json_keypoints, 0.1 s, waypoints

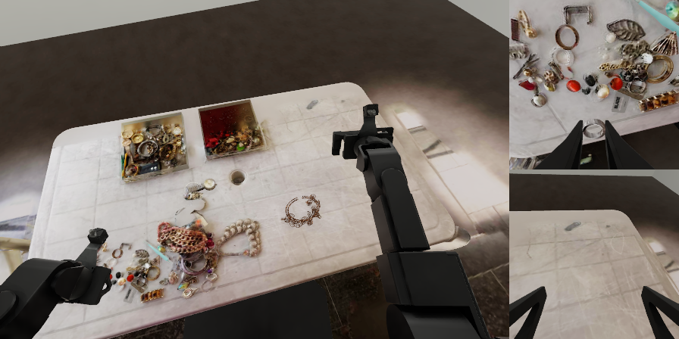R 616 -271 150, 86 -9 -50, -2 -99 15, 99. L 249 365 65, -2 0 -100, -13 -99 0, 22. Base. Camera 217 27 650, 50 -2 -87, -2 -100 1
{"right": {"points": [512.5, -259.3, 209.9, 617.2, -211.6, 141.2, 614.5, -329.4, 158.5]}, "left": {"points": [251.8, 364.7, 185.2, 246.4, 344.4, 65.3, 251.7, 385.9, 65.3]}, "base": [0.0, 0.0, 0.000]}

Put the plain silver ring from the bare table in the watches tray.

{"right": {"points": [512.5, -259.3, 209.9, 617.2, -211.5, 141.3, 614.5, -329.3, 158.5]}, "left": {"points": [273.4, 366.8, 194.5, 267.4, 348.2, 74.7, 272.2, 384.3, 74.4]}}
